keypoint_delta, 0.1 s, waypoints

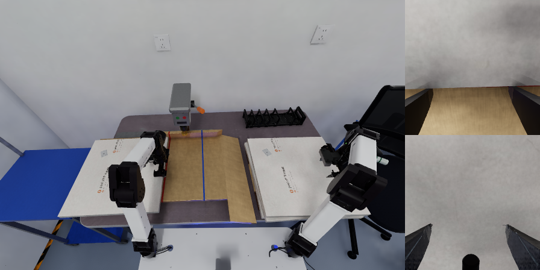R 565 722 421, -8 99 8, 6 -7 100, 84. L -217 779 465, 5 100 -1, -4 1 100, 87. Camera 863, -2 75 67, 100 3 0

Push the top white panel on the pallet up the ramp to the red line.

R521509498523496482514506492 L452503497478501501481499492
